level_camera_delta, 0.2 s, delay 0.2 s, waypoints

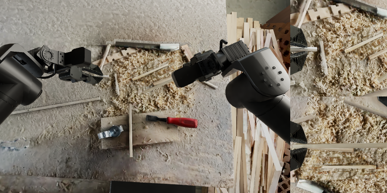R 146 665 229, -19 97 17, -40 -24 88, 9. L -188 698 230, 47 88 8, 4 7 -100, 9. Camera 761, -1 98 21, 100 2 0

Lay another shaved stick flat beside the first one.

R490498502501501501491 L475504492500496501491
